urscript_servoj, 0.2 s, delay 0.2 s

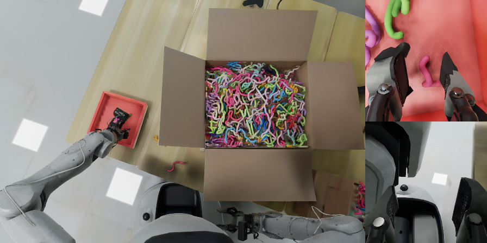R joints -37 -19 -49 -98 -74 9 -63, 38 -165 91, 7 99 -9, 100 -7 0, 61. L joints 16 -35 19 -87 9 7 -22, 447 291 20, 41 -20 -89, -48 -88 -2, 30. Camera 295 6 1123, 17 -1 -99, 1 -100 1
servoj([-0.6389, -0.3272, -0.8583, -1.7047, -1.2829, 0.1577, -1.1050]) # right
rq_move(127) # right
servoj([0.2806, -0.6023, 0.3360, -1.5168, 0.1601, 0.1255, -0.3756]) # left
rq_move(192) # left

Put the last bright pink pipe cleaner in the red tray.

rq_move(123) # right
servoj([0.1359, -0.5135, 0.2946, -1.7886, 0.1411, 0.2550, -0.5620]) # left
rq_move(153) # left
